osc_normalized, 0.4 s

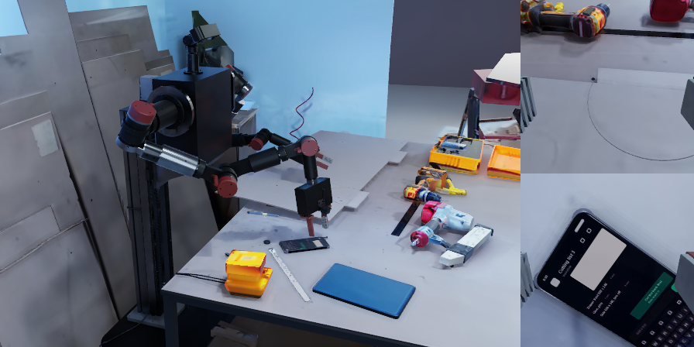R 483 -74 71, 18 -6 -98, -35 -94 0, 70. L 394 409 134, 94 1 -34, 1 -100 -2, 70. Camera 862 -1675 862, -32 88 -34, 94 34 0

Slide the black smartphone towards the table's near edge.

[-0.005, 0.008, -0.005, -0.018, -0.001, 0.011, -1.00, 0.000, 0.000, 0.000, 0.000, 0.000, 0.000, -1.00]
